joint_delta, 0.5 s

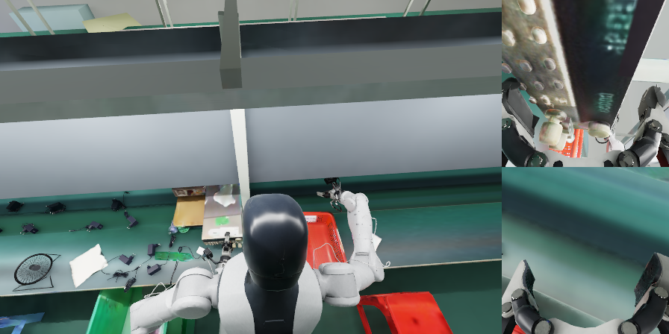R joints -65 -41 90 -77 -39 -31 47, 555 -443 158, 74 31 -60, 38 -93 -2, 120. L joints 97 -37 -28 -124 -14 -18 60, 293 170 150, 98 -12 -12, 12 -1 99, 118. Camera -90 42 1258, 62 -2 -79, -6 -100 -3

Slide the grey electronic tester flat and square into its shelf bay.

L477499483505482500487497
